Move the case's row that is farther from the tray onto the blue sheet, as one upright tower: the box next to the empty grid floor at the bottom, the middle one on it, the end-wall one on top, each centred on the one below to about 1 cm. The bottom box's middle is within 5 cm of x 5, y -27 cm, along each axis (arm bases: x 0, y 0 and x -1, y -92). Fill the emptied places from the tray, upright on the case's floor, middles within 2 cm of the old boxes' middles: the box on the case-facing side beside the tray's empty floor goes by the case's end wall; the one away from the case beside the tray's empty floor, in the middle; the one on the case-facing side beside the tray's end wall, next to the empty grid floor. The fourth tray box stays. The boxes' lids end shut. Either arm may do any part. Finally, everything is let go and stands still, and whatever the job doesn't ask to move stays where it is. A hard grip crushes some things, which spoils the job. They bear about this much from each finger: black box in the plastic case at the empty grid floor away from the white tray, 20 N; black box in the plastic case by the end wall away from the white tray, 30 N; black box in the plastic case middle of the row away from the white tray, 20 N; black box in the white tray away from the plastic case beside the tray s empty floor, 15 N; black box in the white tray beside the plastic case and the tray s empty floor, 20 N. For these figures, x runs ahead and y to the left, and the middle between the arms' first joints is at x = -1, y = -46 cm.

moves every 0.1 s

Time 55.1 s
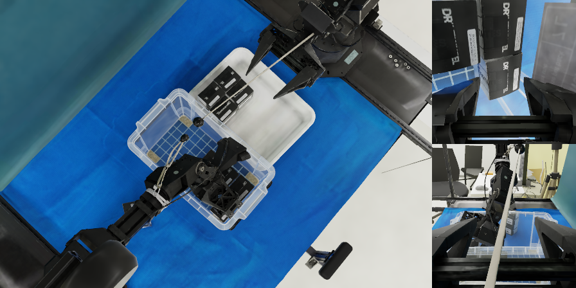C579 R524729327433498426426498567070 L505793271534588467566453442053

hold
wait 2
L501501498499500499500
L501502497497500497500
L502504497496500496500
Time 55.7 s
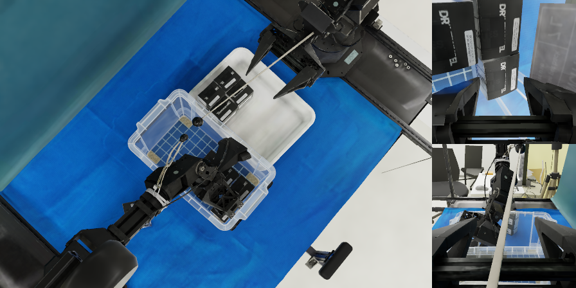C579 R524729327433498426426498567070 L507792270536587466565450442053

L500506497494499497500
L497510498495499498500
L496515498496499500500
L496518498497499501500
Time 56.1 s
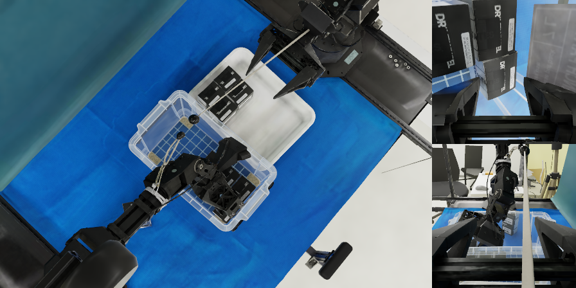C579 R524729327433498426426498567070 L508792270540584464563447443053

L495520498497499502500
L494519498497499502500
L493517497497499503500
L493514497497499502500
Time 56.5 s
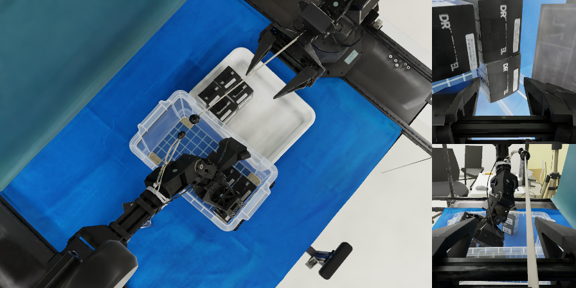C579 R524729327433498426426498567070 L508794270540584464563446444053

L492513499497500502500
L489513501497500502500
L489512501497499502500
L488511503500499505500
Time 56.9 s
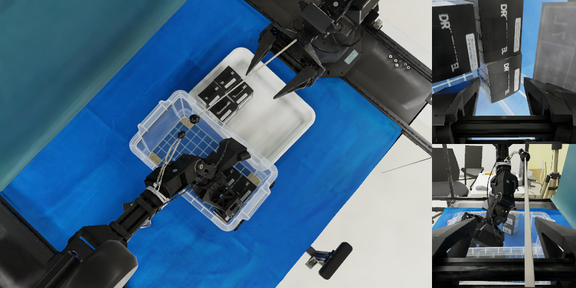C579 R524729327433498426426498567070 L508794270540584464562446443053

L486511505502499507500
L486509506503498508500
L488506507504498508500
L489503507505499507500
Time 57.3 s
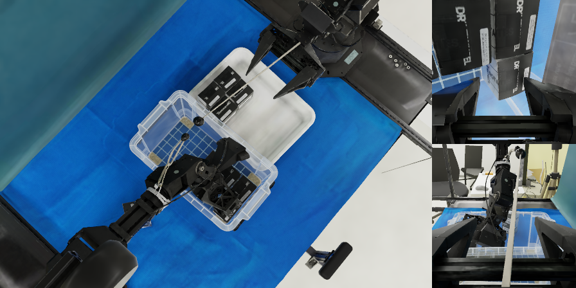C579 R524729327433498426426498567070 L505795271533589467567454442053

L488503509506500508500
L487504510507499508500
L488503511506499507500
L500500500500500500500
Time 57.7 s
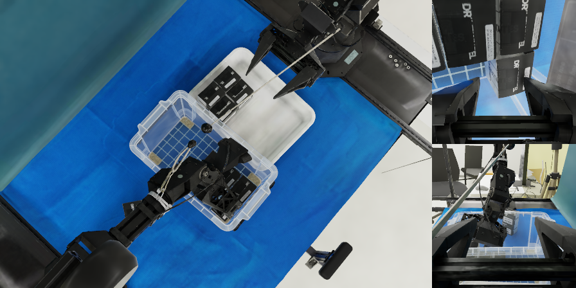C579 R524729327433498426426498567070 L503795273527593473569462439053

L500500500500500500500
L498501501
L497501503
L496501504
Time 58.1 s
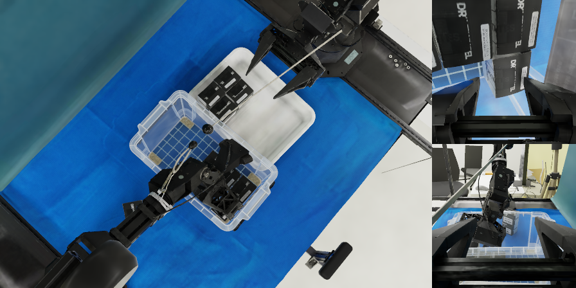C579 R524729327433498426426498567070 L504794272527592473569462438053

L497501504
L497501503
L497502503
L497504503
L496506503
L495507501499498502500
L493508502499497503500
L492509501499497503500
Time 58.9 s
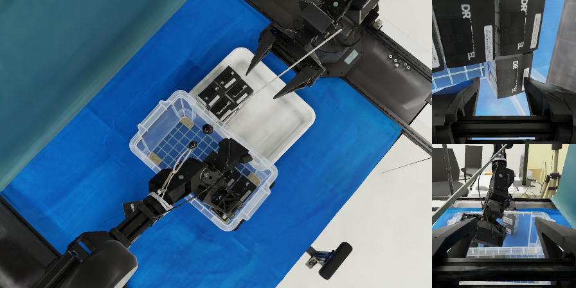C579 R524729327433498426426498567070 L504795273526593474570463439053

L491509503500498503500
L488509506501499504500
L485510508502499506500
L483510509502499506500
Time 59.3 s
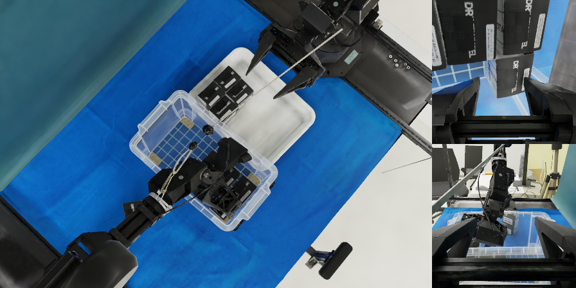C579 R524729327433498426426498567070 L503794273525594475571465439053

L482510510502500506500
L480510512502499507500
L478511513502499507500
L477511515502498508500
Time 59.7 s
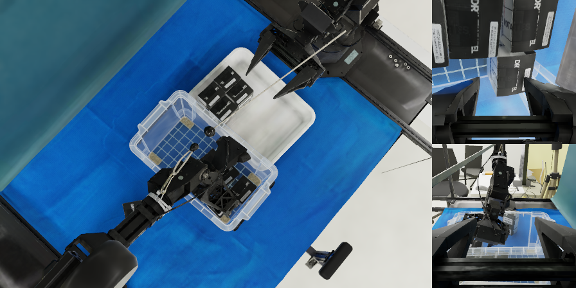C579 R524729327433498426426498567070 L500794275521595479572470437053

L477511514501498507500
L477511514501498507500
L478510514501498506500
L478510514501498506500
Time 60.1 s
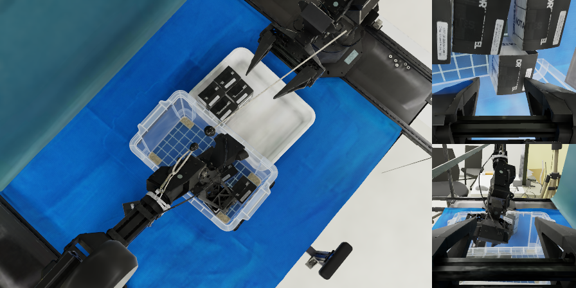C579 R524729327433498426426498567070 L498794277518596481572474436053

L478510513501498506500
L479510513501498507500
L481511511500497506500
L483511509499497505500
